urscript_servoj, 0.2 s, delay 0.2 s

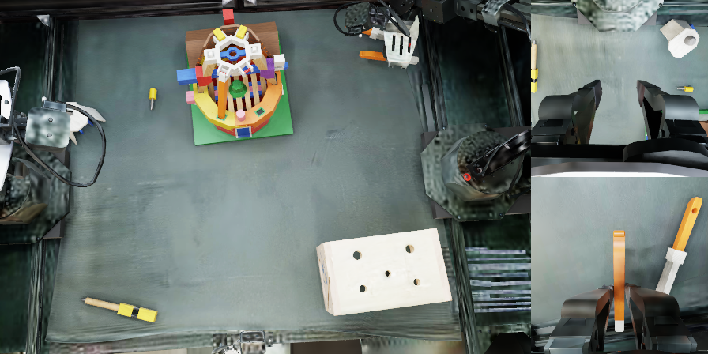R joints -62 3 36 0 52 -50, 265 -326 49, -2 -2 -100, 98 -20 -1, 11. L joints 0 -38 25 0 103 -2, 4 326 273, 1 0 -100, 100 1 1, 37. Camera -191 -26 901, 23 -2 -97, -5 -100 0
servoj([-1.0831, 0.0528, 0.6197, 0.0074, 0.9125, -0.8730]) # right
rq_move(211) # right
servoj([-0.0067, -0.6662, 0.4422, 0.0048, 1.7934, -0.0272]) # left
rq_move(108) # left

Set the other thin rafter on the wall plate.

servoj([-0.9210, -0.1829, 0.6927, -0.1562, 1.0390, -0.8918]) # right
rq_move(255) # right
rq_move(104) # left
